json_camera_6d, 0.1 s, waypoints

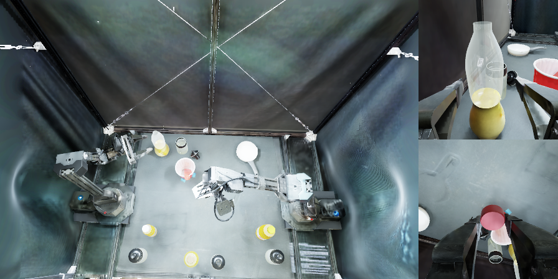R 10 207 961, -1 44 90, -91 36 -19, 27. L -306 18 1190, 92 -34 20, 39 83 -40, 66. Camera 1250, 2 -44 -90
{"right": {"position": [0.010, 0.207, 0.961], "rotation": [0.404, 0.821, -0.404, -0.915, 0.359, -0.185], "gripper": 0.027}, "left": {"position": [-0.306, 0.018, 1.190], "rotation": [0.027, -0.444, -0.895, 0.388, 0.830, -0.400], "gripper": 0.066}}

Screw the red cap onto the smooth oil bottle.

{"right": {"position": [0.012, 0.201, 0.961], "rotation": [0.397, 0.826, -0.401, -0.918, 0.354, -0.180], "gripper": 0.000}, "left": {"position": [-0.306, 0.016, 1.192], "rotation": [0.017, -0.454, -0.891, 0.387, 0.824, -0.413], "gripper": 0.067}}
